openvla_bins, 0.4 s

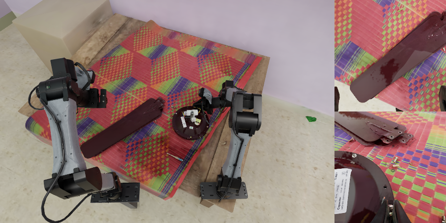R 150 -34 1025, -87 10 48, 18 -84 51, 7. L -288 -42 739, 1 5 100, 100 -1 -1, 98. Camera 923, -2 -53 -85

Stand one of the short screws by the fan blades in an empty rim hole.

128 128 128 128 128 128 3 128 128 128 128 128 128 255
